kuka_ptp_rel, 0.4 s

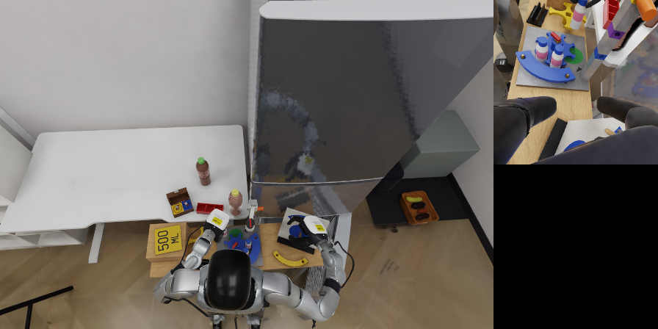R joints 24 -56 -18 17 0 -46 28, 262 -236 127, 13 74 -66, 96 7 27, 43, tips -19 94 191, -20 150 198, -18 100 111, -38 101 108, -57 105 101. L joints 7 33 -34 -37 80 17 -41, 275 62 64, 9 -19 -98, 93 -33 14, 21, tips 10 102 189, 12 139 193, 12 102 112, 31 108 109, 50 113 101. Camera -126 -32 1278, 53 0 -85, 4 -100 2

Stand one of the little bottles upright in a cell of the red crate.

R: GRIP(49.9)
L: PTP_REL {A1 -16.24, A2 1.82, A3 9.08, A4 3.36, A5 -8.16, A6 2.64, A7 -14.16}
L: GRIP(0.0)
